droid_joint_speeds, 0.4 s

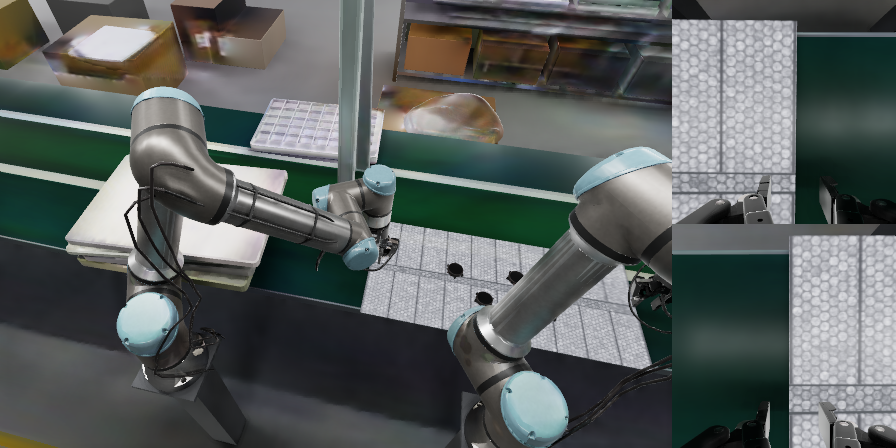R joints 33 -72 113 -131 -90 -57, 397 -756 47, 1 0 -100, 0 100 0, 44. L joints 29 -69 109 -130 -90 -61, 387 -33 43, 0 0 -100, 0 100 0, 43. Camera -295 -83 978, 64 14 -76, 22 -98 0

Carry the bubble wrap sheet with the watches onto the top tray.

[0.00, 0.04, 0.01, -0.05, 0.00, 0.00, 0.49, 0.01, 0.04, -0.01, -0.03, 0.00, 0.01, 0.50]
